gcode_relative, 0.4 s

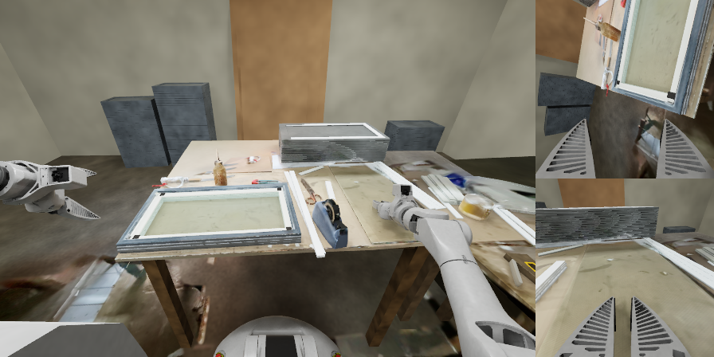R 488 -420 26, 89 -9 -45, -11 -99 -1, 26. L 269 537 222, 74 7 -67, -64 -23 -73, 119. Base. Camera -234 28 573, 86 1 -51, 1 -100 -1

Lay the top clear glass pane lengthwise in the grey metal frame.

T1 G91 G1 X-6.1 Y-3.1 Z6.2 A0.1 B-1.0 C0.6 S25.9
M100 (base) 0.3 0.0 0.0
